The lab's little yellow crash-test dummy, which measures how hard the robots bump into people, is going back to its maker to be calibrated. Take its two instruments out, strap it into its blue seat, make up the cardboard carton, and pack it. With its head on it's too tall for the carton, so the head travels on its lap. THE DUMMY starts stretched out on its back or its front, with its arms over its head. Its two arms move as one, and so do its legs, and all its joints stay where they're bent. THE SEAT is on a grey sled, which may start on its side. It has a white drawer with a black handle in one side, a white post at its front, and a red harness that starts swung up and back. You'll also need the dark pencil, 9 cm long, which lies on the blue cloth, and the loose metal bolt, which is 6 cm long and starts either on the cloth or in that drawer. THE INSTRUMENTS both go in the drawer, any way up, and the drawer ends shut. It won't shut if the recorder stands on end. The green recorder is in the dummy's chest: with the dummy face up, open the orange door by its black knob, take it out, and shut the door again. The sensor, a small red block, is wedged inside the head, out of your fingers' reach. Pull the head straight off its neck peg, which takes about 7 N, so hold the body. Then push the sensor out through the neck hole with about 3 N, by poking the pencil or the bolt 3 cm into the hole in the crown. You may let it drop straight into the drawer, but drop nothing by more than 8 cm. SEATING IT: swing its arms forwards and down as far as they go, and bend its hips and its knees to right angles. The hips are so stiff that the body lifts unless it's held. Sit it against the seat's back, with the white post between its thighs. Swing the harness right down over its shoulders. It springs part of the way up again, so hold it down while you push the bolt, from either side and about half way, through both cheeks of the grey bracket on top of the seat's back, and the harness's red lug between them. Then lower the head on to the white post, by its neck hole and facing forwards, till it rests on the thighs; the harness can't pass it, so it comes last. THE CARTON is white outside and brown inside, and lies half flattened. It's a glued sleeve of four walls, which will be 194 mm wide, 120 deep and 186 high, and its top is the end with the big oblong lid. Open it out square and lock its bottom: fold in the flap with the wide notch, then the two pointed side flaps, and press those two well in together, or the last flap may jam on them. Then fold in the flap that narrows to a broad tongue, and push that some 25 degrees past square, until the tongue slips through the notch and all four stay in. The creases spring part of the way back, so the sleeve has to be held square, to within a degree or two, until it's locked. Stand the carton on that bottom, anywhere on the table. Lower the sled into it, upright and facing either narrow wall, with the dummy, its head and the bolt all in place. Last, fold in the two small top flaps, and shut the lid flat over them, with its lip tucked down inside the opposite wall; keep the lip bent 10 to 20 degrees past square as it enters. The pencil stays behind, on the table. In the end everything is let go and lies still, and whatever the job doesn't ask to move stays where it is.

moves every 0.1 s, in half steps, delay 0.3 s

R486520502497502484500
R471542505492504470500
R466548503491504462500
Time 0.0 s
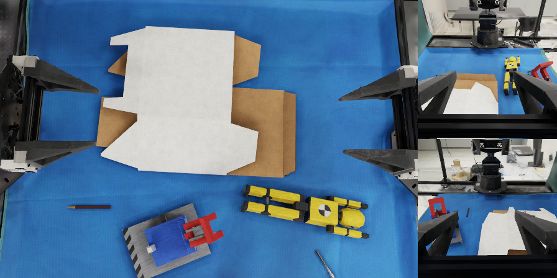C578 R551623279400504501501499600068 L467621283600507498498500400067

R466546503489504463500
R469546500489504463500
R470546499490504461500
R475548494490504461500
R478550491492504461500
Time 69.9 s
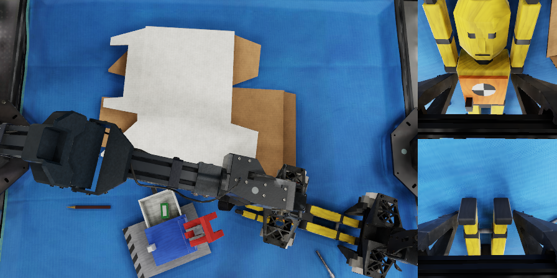C578 R576696241478597505472498404064 L547697252523597491531501595063

hold
R500500500500500500460 L501498502502498499460
R501500502500500500460 L500496500500500500460
R500500500500500500460 L499498498500500500460
R500500500500500500460 L501498497500500500460
R500500500500500500460 L499498498500500500460
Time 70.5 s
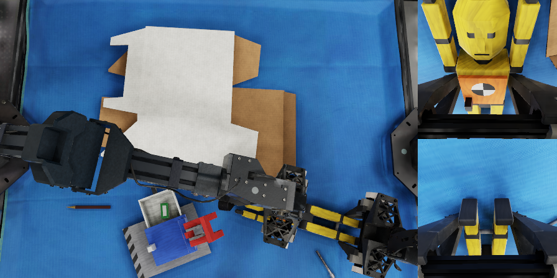C578 R576696242478597505472498404050 L547697252523597492531501595048

R500500500500500500460 L501500497500500500460
hold
hold
L500504500
L499506498
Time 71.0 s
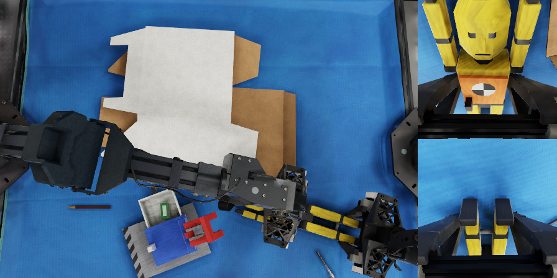C578 R576696242478597505472499404050 L547697252523597492531501595048

R496476500 L500506500
R495452503 L501506497
R484434503500500504490 L498506496
R471430505 L496508495
R458434509 L496508495
R447438510 L496508495
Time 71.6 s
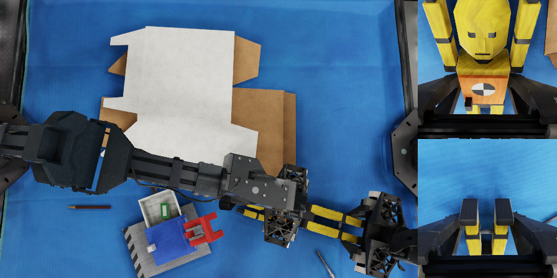C578 R576691242479598506472499404050 L547697252524597492531500595048

R443450514500500504490 L496506497
R443462514499500507490 L495506494
R448470512499500507490 L496506497
R461478508 L499504498
R465482506 L497506499
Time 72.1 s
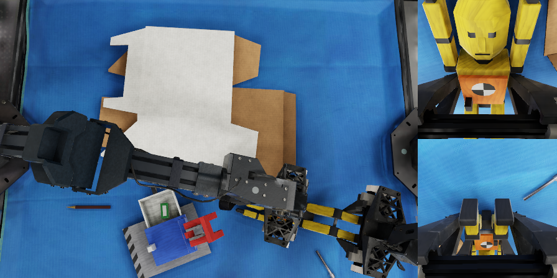C578 R568681245478597506472500404050 L547697252524597492531500595048

R466484503 L496508500
R467486505 L497504499
R468484502 L497504499
R470484503 L497504499
R470484503 L497506499
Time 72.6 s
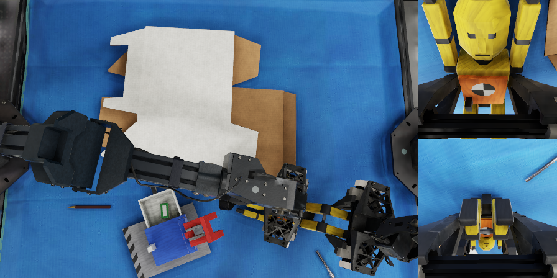C578 R563679246477597506472499404050 L547697252524597492530501595048

R469484504
R472484502 L497504499
R476484501 L497504499
R476484501499500507490 L497504499
R477484502499500507490 L497506499
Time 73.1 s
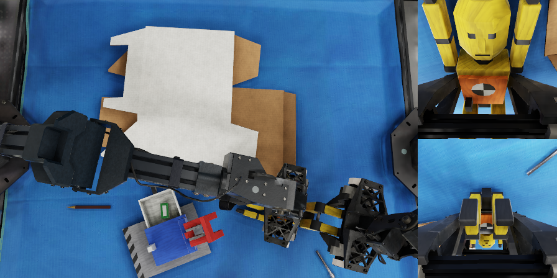C578 R561679247478597506472500404050 L547697252524597492531501595048

R477486502499500507490 L498504501
R476484501499500507490 L497504499
R477486502499500507490 L496504497
R476484501499500507490 L497504499
R476484501499500507490 L497506499
R477486502499500507490 L497506499
R478486500 L497504499
R487490500500500504516 L497504499
R496496500501500502516 L497504499
R496496500499500503514 L497506499
R495496498 L498504501
R523492489 L498504501
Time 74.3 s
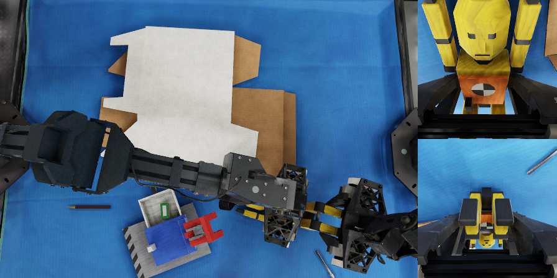C578 R561679247478597507472500404062 L547697252524597492530501595048

R553490481 L497504499
R565486473 L498504501
R570482471 L498480501
R570478471498498501500 L495458503503502501490
R559482476 L496452502
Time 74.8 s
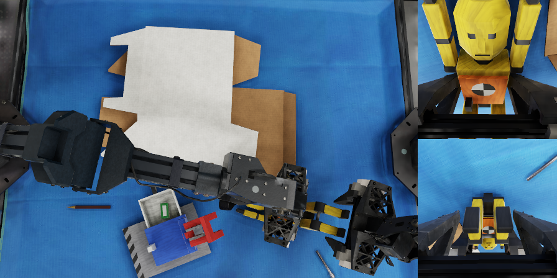C578 R567678245478597507470500404064 L547697252524597492530501595048

R525464479491510500492 L489412510513512498490
R497444479484524499492 L486370518520522495490
R473424475477532498487 L480332523526530490490
R463416474474536497491 L474322524528532489490
R458414478473536495495 L466326521531532490490
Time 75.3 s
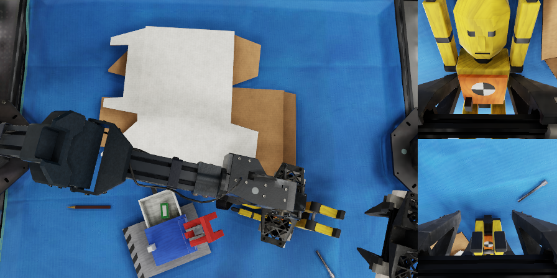C578 R577673241479598505465497406058 L543692253519598496536497593048

R455414480471536496500 L457332516533530491490
R451414481471536494500 L447338510534532492490
R450414484471536494500 L440340505534532492490
R447416488470536492500 L433350499535532494490
R446420489470536492500 L428360497537532493490
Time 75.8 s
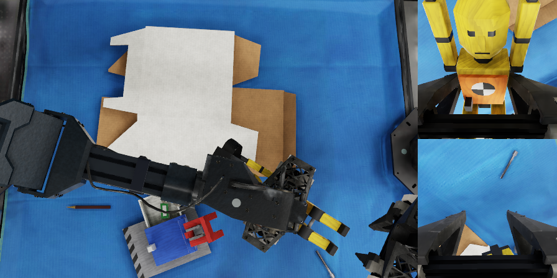C578 R569658237483598494441485421049 L535663256522597513556477579048

R437422493471538492500 L424374494536532496490
R434426496471538490500 L421386492537532498490
R434432501471534492500 L423406493535528499490
R433438504471532492500 L426422494534528501490
R448452503478524495500 L445438497527520500490
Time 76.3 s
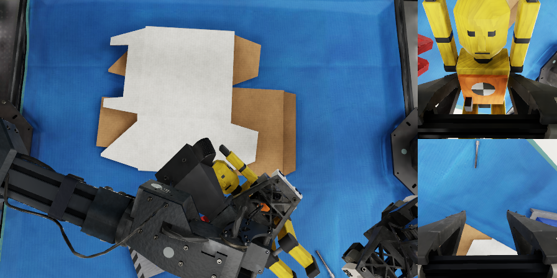C578 R558643237487597479420477444049 L519639253527591531573460555048

R444450505476524496500 L445448500527520500490
R437450508475528494500 L437454499530524503490
R446456508479524497500 L451460504523518502490
R443458514479524497500 L451466499526518503490
R435454513474524497500 L447474501529520506490
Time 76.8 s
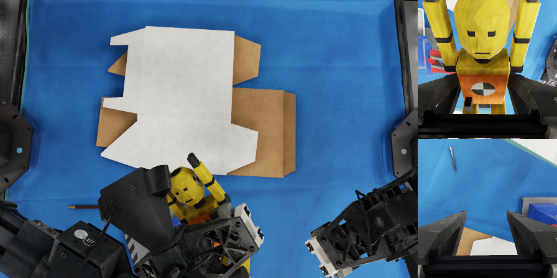C578 R546635239488593466409476466049 L505631249529585544583455532048

R444460514479520499500 L458474505526518503490
R439460521478522500500 L457480503526518503490
R434458521475524499500 L454486507529520506490
R442462519478522500500 L460486508527516505490
R439462525478522500500 L462490509527518505490
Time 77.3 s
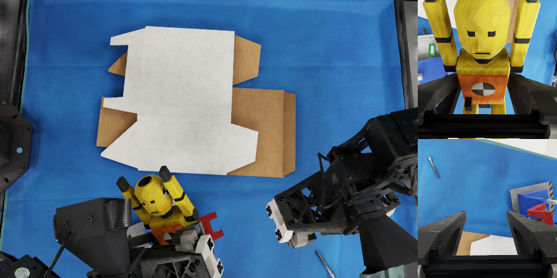C578 R536631243486589457404477484049 L495629246531579553589456514048

R433460526474522501500 L461492512529518506490
R442462522477520502500 L469492513527514505490
R440462527477520502500 L469496515529516504490
R432460529474522501500 L468498517532518507490
R440462527477518502500 L475496517529516504490
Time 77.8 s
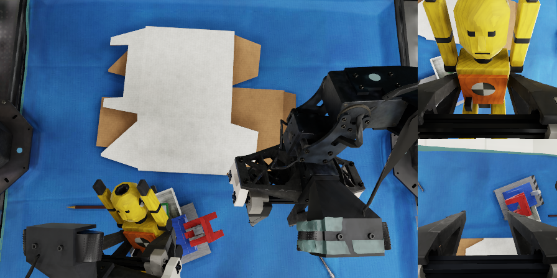C578 R522627249480582447402480506049 L485631246534570563592462493048

R438466532475520503500 L476500518529516504490
R432464533473520504500 L476502525532516507490
R438464528476518505500 L483500524529514504490
R436464529474518506500 L485502525531516505490
R429464532472520507500 L487504528531516505490
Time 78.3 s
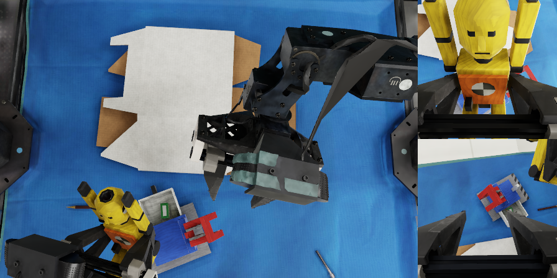C578 R509625256474574437404486523049 L478635248538559571592471475048

R434466530474518506500 L492502529529514504490
R432466530472520507500 L495500531529514504490
R433464526473518509500 L499500534531516505490
R436466524475516508500 L500500533529514504490
R457466516482512509500 L503494525521510501490
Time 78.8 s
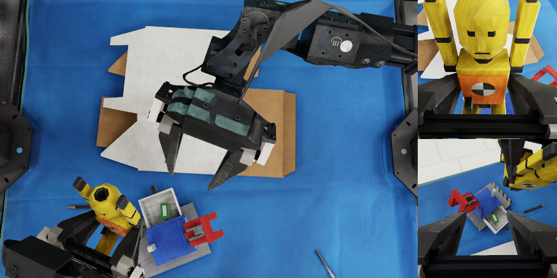C578 R495624263466562430408493539049 L474639253542547577591483461048

R465466510485508510500 L506492522518508500490
R467464505485508510500 L508490521516508501490
R466464508485508510500 L508492521516508501490
R471464505486508509500 L508492521515506499490
R477462507489506510500 L510490520513504498490
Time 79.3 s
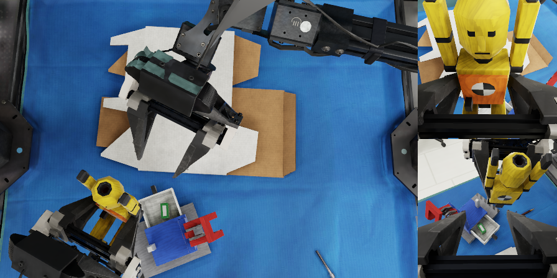C578 R485625266460553426412499547049 L474641258546539580588493453048

R480464505489506510500 L509488518511504499490
R483462506489504510500 L509488518511504499490
R482462504491504509500 L510488520513502498490
R481462507491504509500 L510488520513502498490
R488462503494504510500 L510488515510502497490
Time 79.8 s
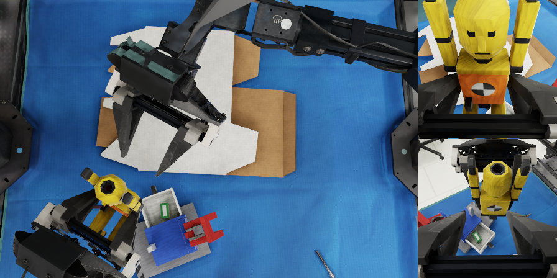C578 R480626267457548424414502551049 L474643260549535580586497449048

R495458503495504509500 L509488514508500498490
R498458501498502510500 L508488512506500499490
R499458498498500510500 L507486510
R500460500498500510500 L507488510
R500460500498500510500 L507486510
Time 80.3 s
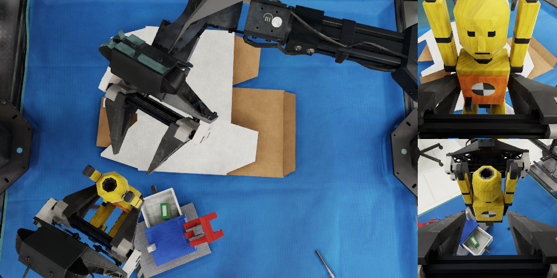C578 R478626268455546423415504552049 L474643261549533580585499448048

R500466500499500507500 L504488509
R501472502499502507500 L503492505
R503480501 L503496501
R504484498
R505488497
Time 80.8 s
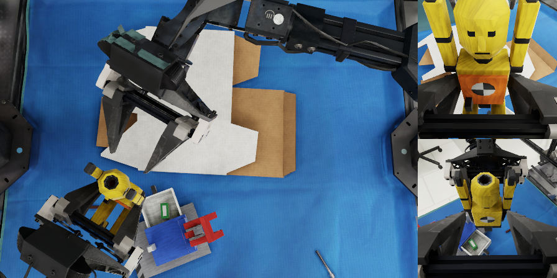C578 R477624268454544423415503552049 L475641262549531581586500448048

R504494500
hold
hold
hold
hold
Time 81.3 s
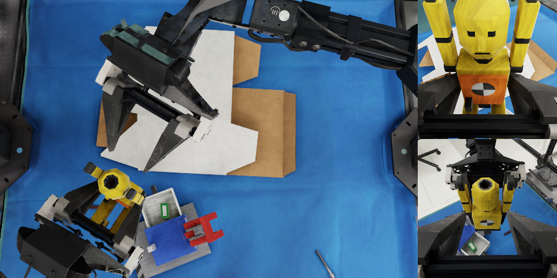C578 R478621268453543423415501553049 L475641262549531581585500448048

hold
R490502485499500503500
R483504475498500505500
R482506467496500506500
R484514461
R485520465
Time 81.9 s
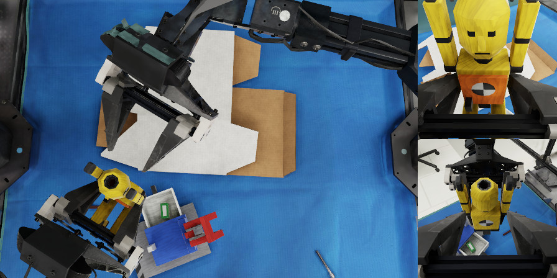C578 R477621268451542423416500554049 L475641262549531581585500448048

R486524471
R490524483
R489526481
R486528480
R483530475
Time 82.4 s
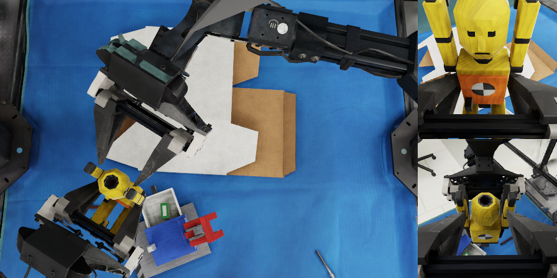C578 R475620263449539423416497554049 L475641262549531581585500448048

R486528476
R487526482
R490524485
R492522488
R492524488499498494500
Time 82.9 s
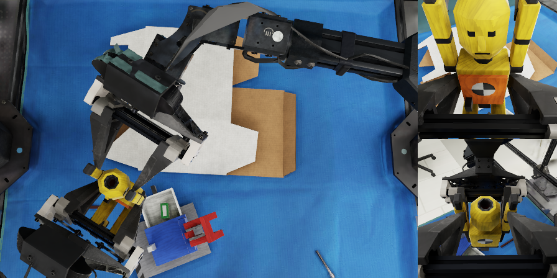C578 R474621261449539423416497554049 L475641262549531581585500448048

R493520486
R494524487
R495516489
R498510492
R500504496
hold
